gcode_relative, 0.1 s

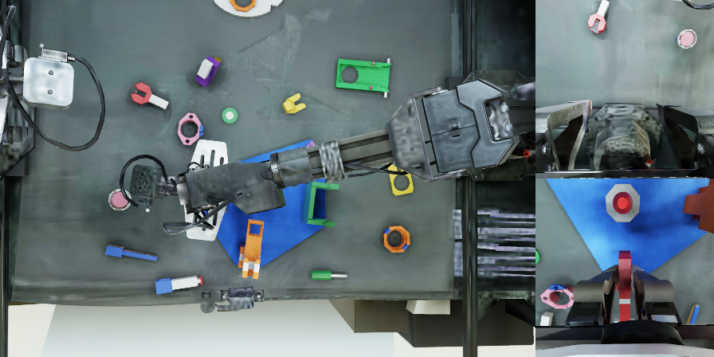R -121 47 52, -1 0 -100, -99 13 1, 14. L -5 290 244, 1 -7 -100, -100 0 -1, 63. Camera -122 0 852, 3 -6 -100, 0 -100 6

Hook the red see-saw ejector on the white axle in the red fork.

T1 G91 G1 X0.0 Y-0.1 Z-2.8 A0.0 B0.0 C0.0 S0.0
